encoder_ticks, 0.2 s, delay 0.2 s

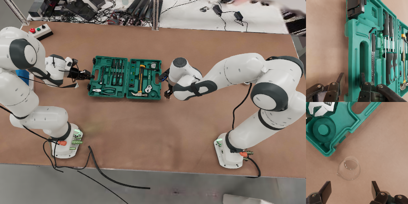R joints 30 6 22 -141 -4 146 8, 293 -143 102, 0 -1 -100, 72 -69 1, 74. L joints 1 9 3 -152 -82 136 74, 411 436 60, 22 -68 -70, 1 -72 70, 33. Camera -257 -22 1172, 41 0 -91, 5 -100 2
2387,2112,2294,444,2005,3709,2142,74,2056,2152,2087,319,1120,3591,2891,33

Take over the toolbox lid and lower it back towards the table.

2390,2113,2293,448,2005,3707,2145,74,2059,2202,2087,339,1081,3582,2941,39
